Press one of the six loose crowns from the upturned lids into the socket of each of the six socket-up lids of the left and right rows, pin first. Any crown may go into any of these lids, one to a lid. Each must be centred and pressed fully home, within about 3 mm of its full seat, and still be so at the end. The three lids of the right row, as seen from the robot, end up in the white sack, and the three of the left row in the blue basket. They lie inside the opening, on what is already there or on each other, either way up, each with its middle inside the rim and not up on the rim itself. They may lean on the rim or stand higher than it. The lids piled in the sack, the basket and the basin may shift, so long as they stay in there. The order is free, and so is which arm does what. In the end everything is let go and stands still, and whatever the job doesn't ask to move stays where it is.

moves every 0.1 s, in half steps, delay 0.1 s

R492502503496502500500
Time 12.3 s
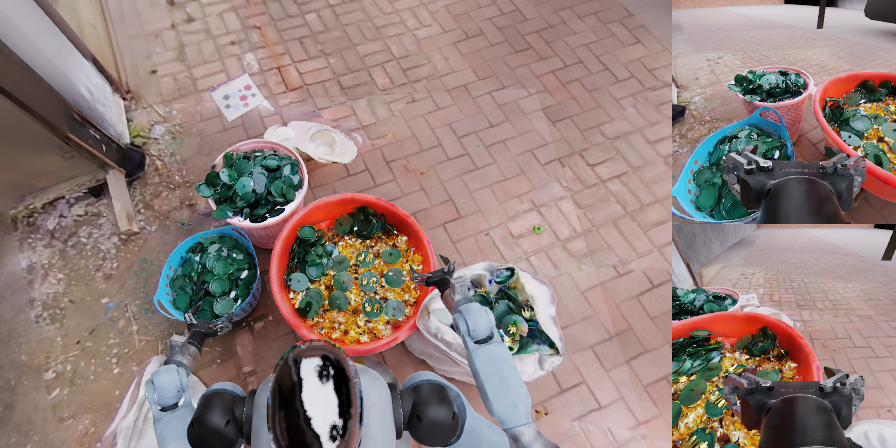C566 R567799350474558577595500532104e610753204 L404800313516559579598501480104e424765169

R484506505494502500500
R469506512486506501500e530494554
R461510515478510500500e561464594
R449508518476508498484
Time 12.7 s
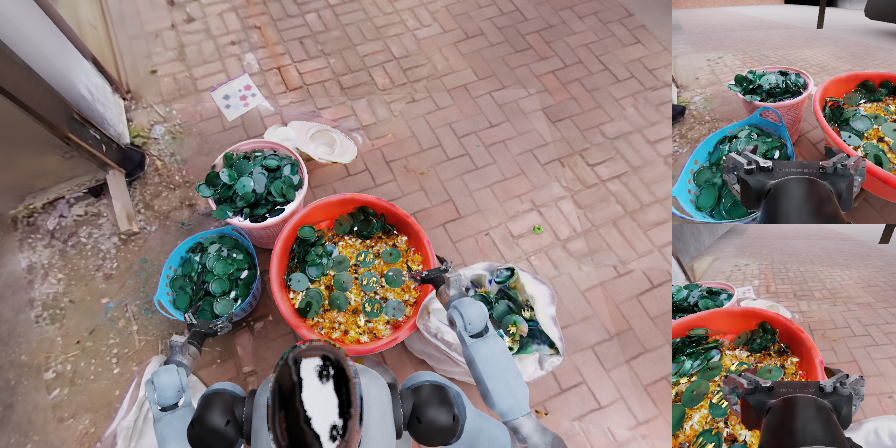C566 R564802352478565573596504526104e614752212 L404800313516559579598501480104e424765169

R449514516472508498484
R455510517478508498479e539458628
R465506520482506497487e522474609
R467510516482506499483
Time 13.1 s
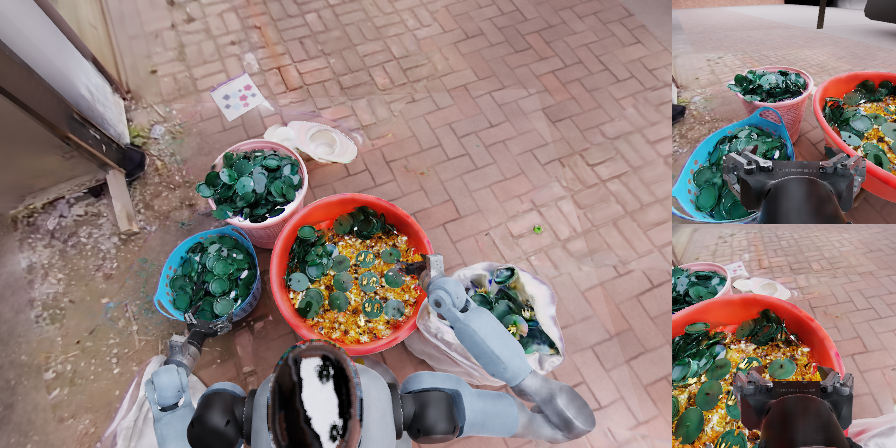C566 R555804354482576562598507519086e624744234 L404800313516559579598501480104e424765169

R471508518484508497488
R459514521478510500477e483514605
R450516526472512500482e470522622
R436522536464518498469
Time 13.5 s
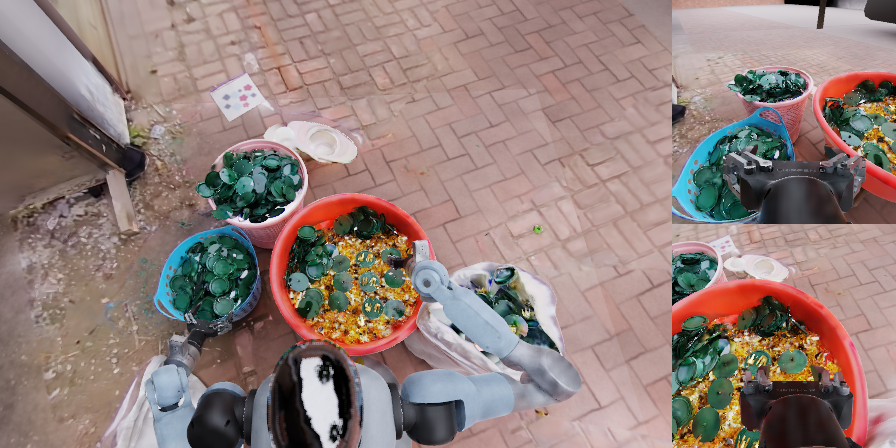C566 R547809356487587547599510510061e621747257 L404800313516559579598501480104e424765169

R421532540456520499477
R409546542448522500481e406490683
R411556544444528498491e411416693
R445558544451526491495
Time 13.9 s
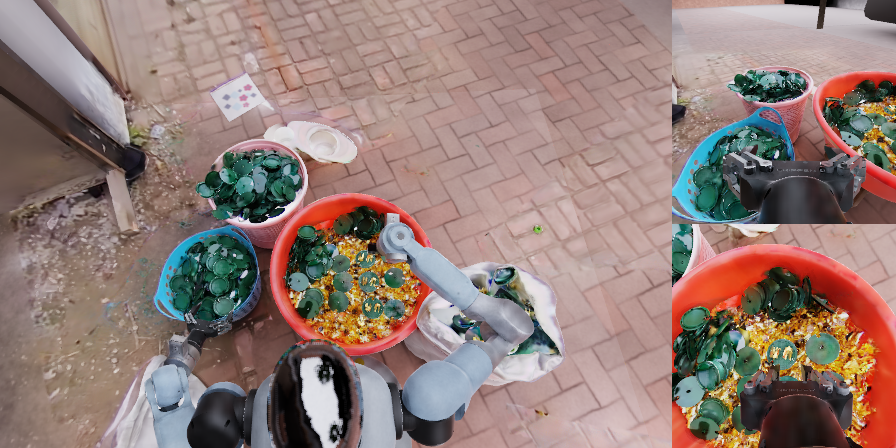C566 R527818360489598514599512492032e604753288 L404800313516559579598501480104e424765169

R465558539461522493500
R483554521476514496500
R497542514490508497500e474478530
R502522504e495478514
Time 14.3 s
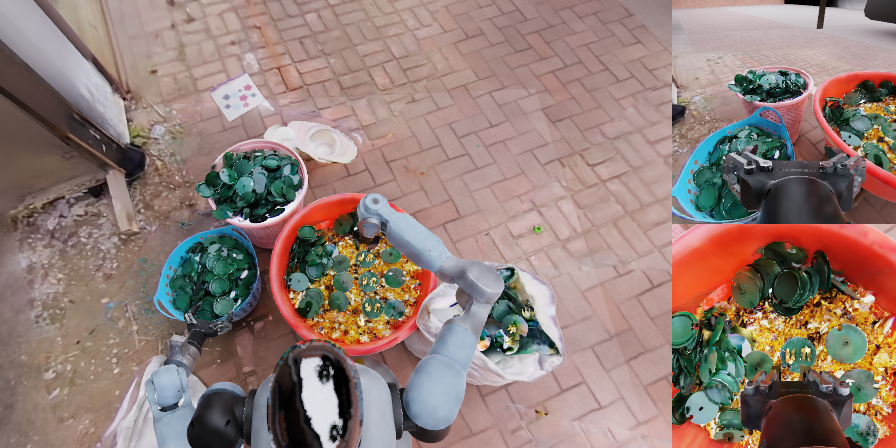C566 R519829366493599491597505478029e589745308 L404800313516559579598501480104e424765169

R506504504
hold
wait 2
R500504500502498500500
R500510500
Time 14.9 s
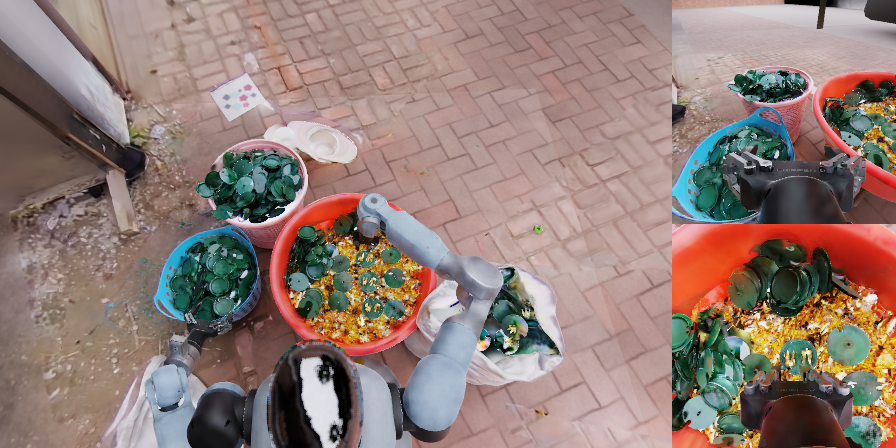C566 R519830366493599491597505477029e589743310 L404800313516559579598501480104e424765169

R498534494
R495558490502498500500e496500502
R497560486e494496504
R504546494
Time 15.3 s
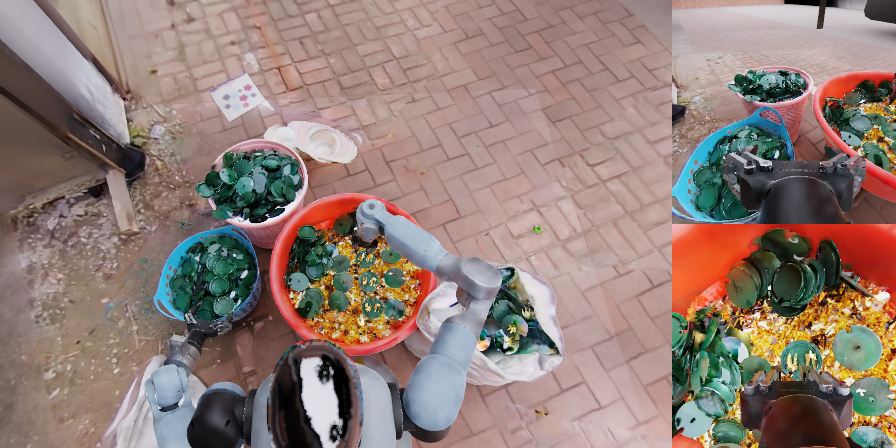C566 R518838365493599492597506478029e588744309 L404800313516559579598501480104e424765169

R500524500
R498514496
R498506498500498500471
R498504498500498500470
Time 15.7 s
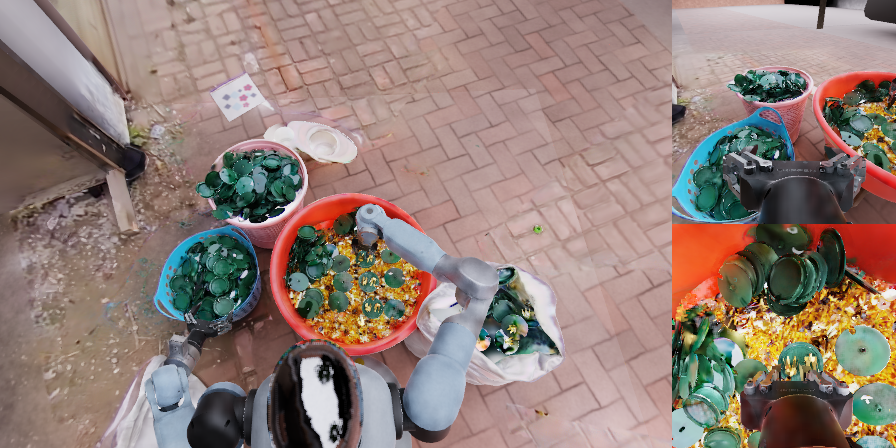C566 R519842365493599493597505478025e588744310 L404800313516559579598501480104e424765169

R498502498500500500480
R498502498500500500480e498492504
R498502498500500500480e498492504
hold
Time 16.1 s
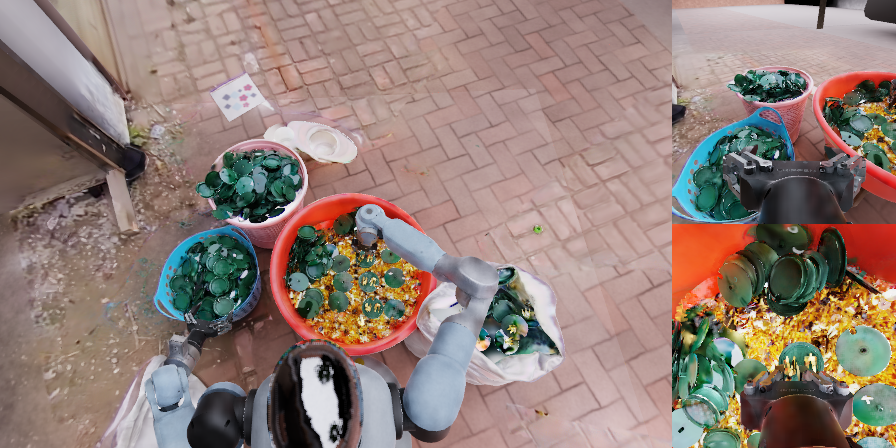C566 R519843365493600493597505478021e588744310 L404800313516559579598501480104e424765169

hold
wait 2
R500482500 L514502505500504504500
R502462500 L527504510503508508500
R512428503520496497490 L554504520507526522500e443466490
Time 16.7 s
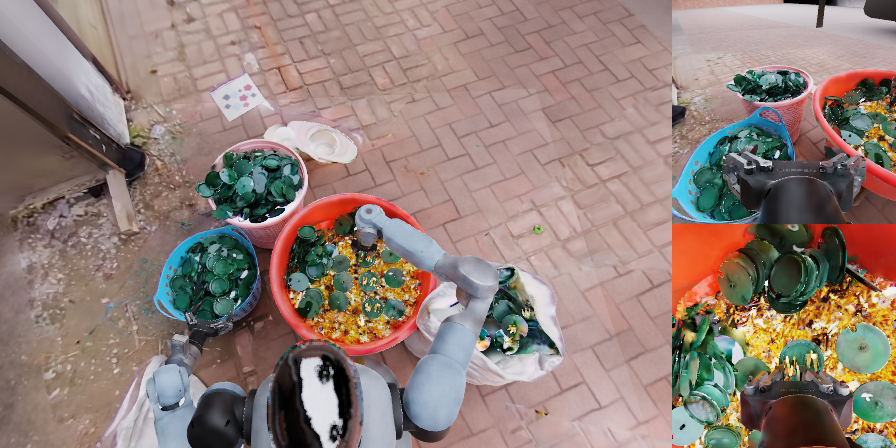C566 R518841364493599492597505478021e589742309 L405801314516559579598503478104e422764169

R522404500540492493490 L570508525510540533500e413458494
R523404480554486492490 L588514526511550537490
R524416468560484492490 L594514530511550539490
R523438454560482492490 L594512532511550541482
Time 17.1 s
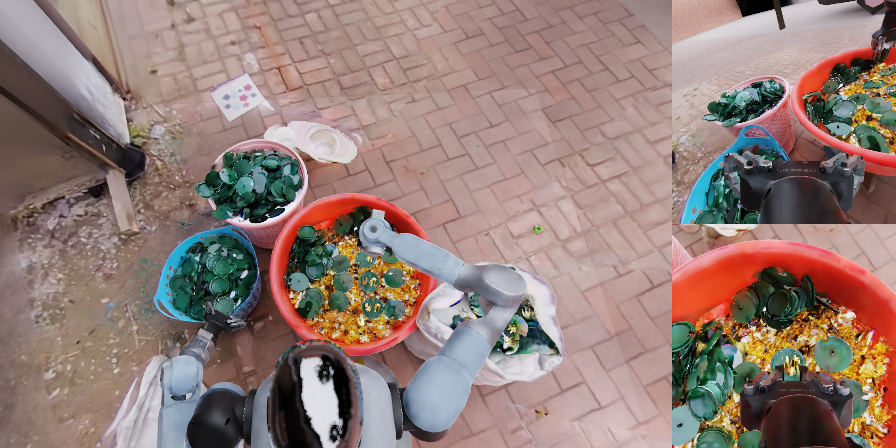C566 R526824365500597523599504483021e602736302 L418803319524558578584529453098e408759171

R523454450558482492490e565480429 L599508533513552539487
R520474446550484493490e550490436 L599510535515552539480
R521482450546488493490 L599512535513550541486
R521496454540490493490 L599514535513550541479
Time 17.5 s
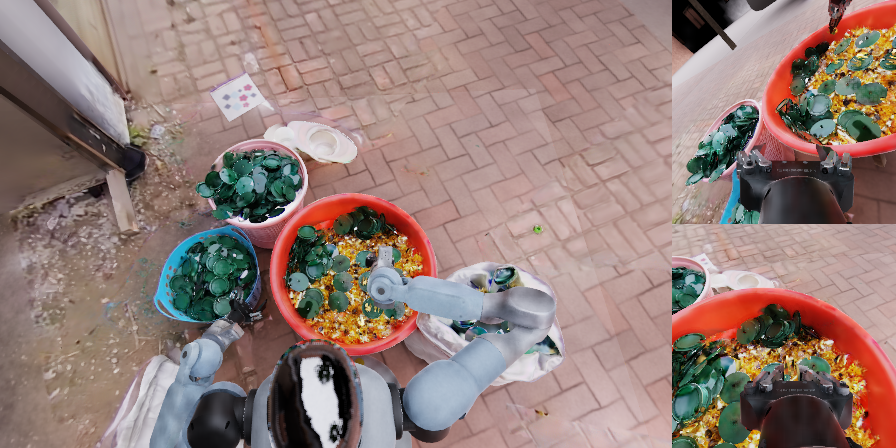C566 R532814360502578562600502495020e614733288 L437806326533560573549555432077e389759184

R523506456536490494490 L599512535513552541485
R521516462532492494490 L595516536513552541480
R519526463526494494490 L595514538513550541487
R516530473514496497490 L595516540513550541483
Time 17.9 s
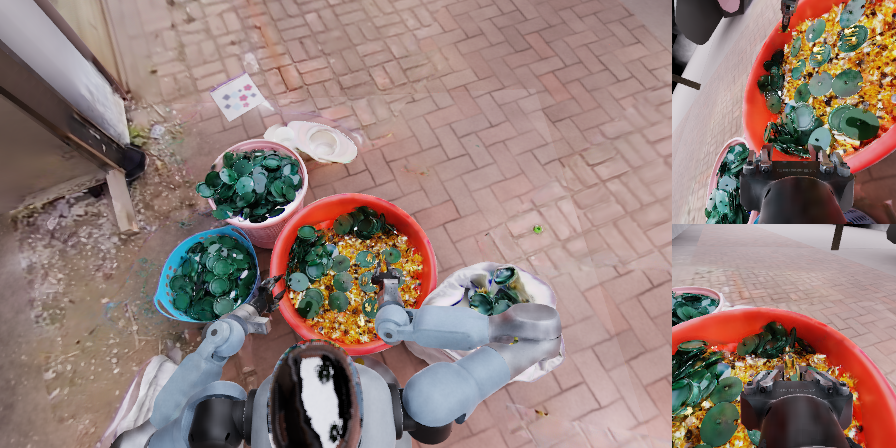C566 R536813353500558582600498501020e618736279 L456809333539565565503570428053e374763210

R517534479504500498490e502520478 L597512539515550541488
R510514495e501516484 L593514542515550541486
R506506498 L595516542513552541491
R502498504 L591516544513550541493
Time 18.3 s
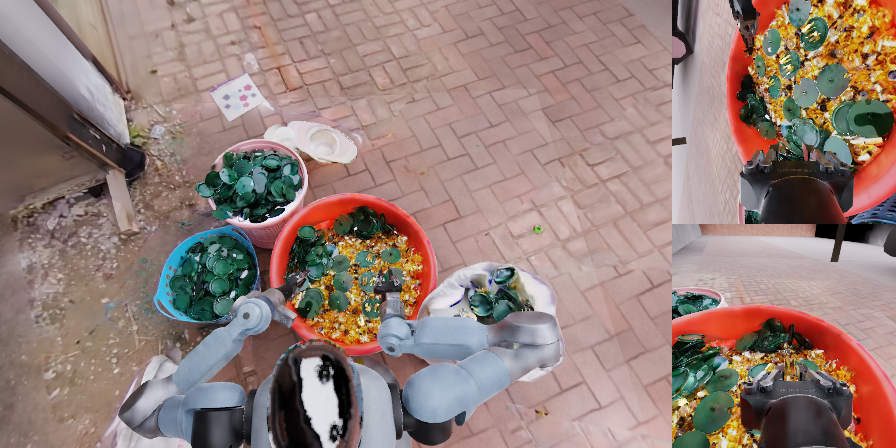C566 R537818349500554584600497502020e619739276 L472813339540571558462571440037e376772235

R502498502 L589518544515550541500
R502498504 L587522540515548541500
R502498504 L585524540513548543500
L583526540513550543500
